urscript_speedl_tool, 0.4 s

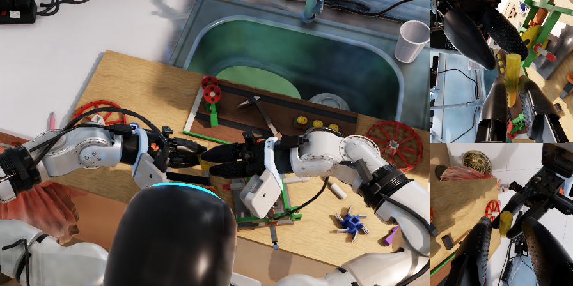R -3 665 321, -91 41 10, -38 -90 19, 33. L -27 676 342, 90 42 12, -34 84 -41, 13. Camera 860, 0 88 47, 100 0 0

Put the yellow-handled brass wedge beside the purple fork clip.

speedl(in_tool([0.000, -0.001, 0.009, 0.00, 0.01, -0.01]), a=5) # right
rq_move(255) # right
speedl(in_tool([-0.001, -0.001, 0.000, 0.00, 0.00, 0.00]), a=5) # left
rq_move(255) # left
